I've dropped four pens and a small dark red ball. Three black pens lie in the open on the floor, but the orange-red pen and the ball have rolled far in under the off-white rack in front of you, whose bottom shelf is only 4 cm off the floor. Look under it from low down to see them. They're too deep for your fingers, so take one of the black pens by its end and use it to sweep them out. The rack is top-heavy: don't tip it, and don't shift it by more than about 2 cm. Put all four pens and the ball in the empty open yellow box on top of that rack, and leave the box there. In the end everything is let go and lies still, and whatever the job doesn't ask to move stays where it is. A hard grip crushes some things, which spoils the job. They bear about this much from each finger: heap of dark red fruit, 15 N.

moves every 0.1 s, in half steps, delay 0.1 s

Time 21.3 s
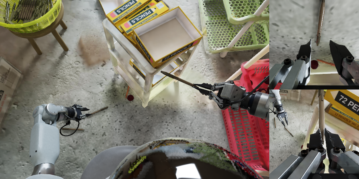C571 R545659314422544544537476590007e628562221 L435792318549584525456499590028e421694220

R495450578499478488493e498504556
R491458593496478483493e479494588
R485456611493478481493
R479472621490480476493
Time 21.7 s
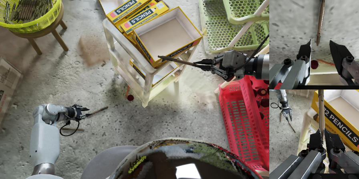C571 R544650329421554529519478596007e623560235 L435792318549584525456499590028e421694220

R477488621489484472493
R477506603491484473493
R479516588492486477493
R487530563493488481493
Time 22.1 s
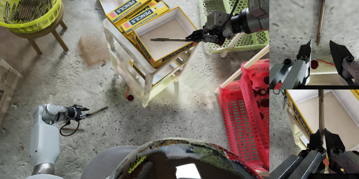C571 R539650350430570513503485599007e607556261 L435792318549584525456499590028e421694220

R487536547497486486493
R494536526498486492493
R495532514499488494493
R498514507500494498493
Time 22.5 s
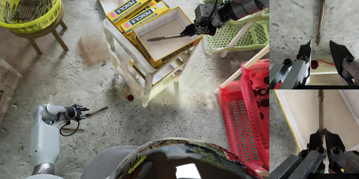C571 R537658357436577504492489599007e598560274 L435792318549584525456499590028e421694220

R495500503
R499496502
R498496500
R496498501
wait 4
R500498500500500500516 L514516507
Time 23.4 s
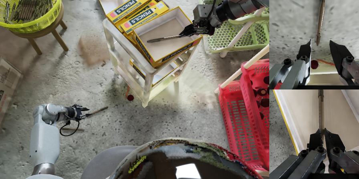C571 R537659358436577503491489599007e597561276 L435792318549584525456499590028e421694221

R500500500500500500516 L529530515500498500500
R500500500500500500513 L537540515
R500500500500500500505 L534546512500496500500
R508476500 L523544509
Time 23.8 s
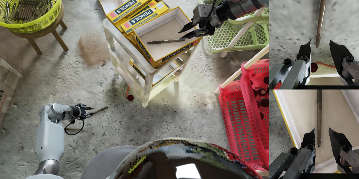C571 R537659358436577503491489599021e597561275 L440798321548584526455499589028e424696224

R516454500 L519538501
R522438505 L506524500
R522438505 L504516499
R519448503 L502508500
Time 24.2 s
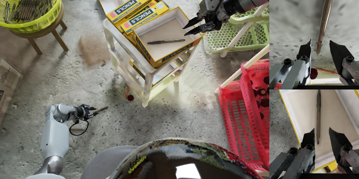C571 R540650357436577502490489599022e598559273 L443804322548584526454499589028e426696227

R516456504
R509476502 Le490496501
R502492501 Le490496501
L497502497
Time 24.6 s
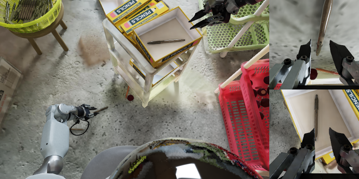C571 R542644358436577503490488599022e598557271 L443804322548584526454499589028e426696228

hold
hold
L500502500
L500504502
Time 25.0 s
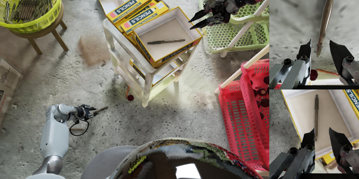C571 R542644358436577503490489599022e598557271 L443804322548584526454499589028e425696228

L500506500
L500506502
L501504504
L501504504
